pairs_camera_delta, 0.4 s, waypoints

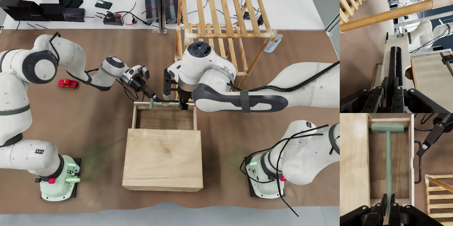R 51 -38 947, -11 42 90, 2 -90 43, 12. L -64 -67 1136, 77 63 -13, 1 -22 -98, 16. Camera 1160, 2 -42 -91

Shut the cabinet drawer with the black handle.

R: position x=+0 y=+0 z=+0 rotation rx=+0.1 ry=+0.0 rz=+0.1 grip=-12 | L: position x=+0 y=-4 z=+3 rotation rx=-1.2 ry=-0.3 rz=+1.7 grip=-16
